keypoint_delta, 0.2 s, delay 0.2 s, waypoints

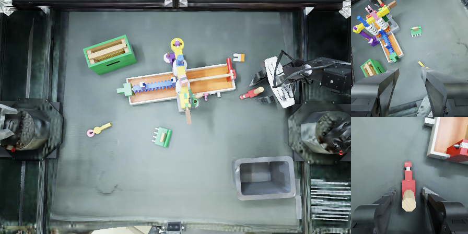R 266 704 137, -25 97 -7, -33 -1 94, 45. L -315 397 21, 68 73 -1, -30 27 -92, 32. Camera 717, 0 100 7, 100 0 0

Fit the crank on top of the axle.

R501500500497500505499500495 L500501499499501497502498505
